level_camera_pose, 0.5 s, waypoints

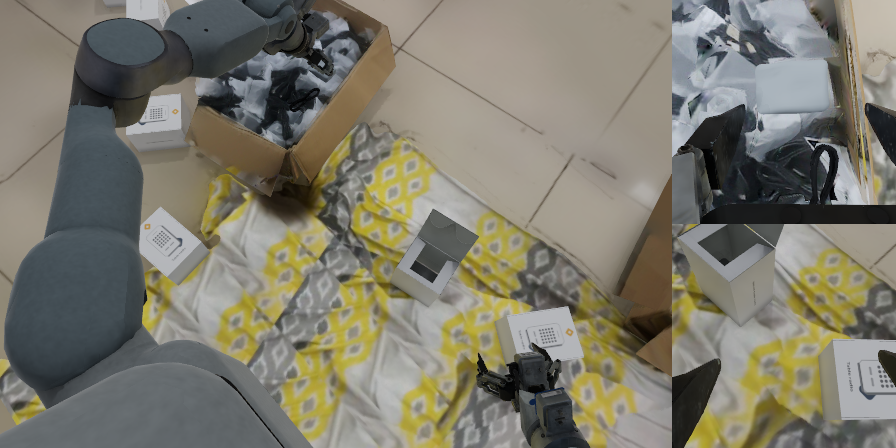R 320 927 100, -2 73 69, 98 -14 17, 101. L -42 939 769, 28 90 34, 77 0 -64, 78. Camera 1181, 0 93 36, 100 0 0
R580732275498573569598486517101 L490735442528590534577500436078

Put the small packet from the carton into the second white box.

L491745447527590534579500438077
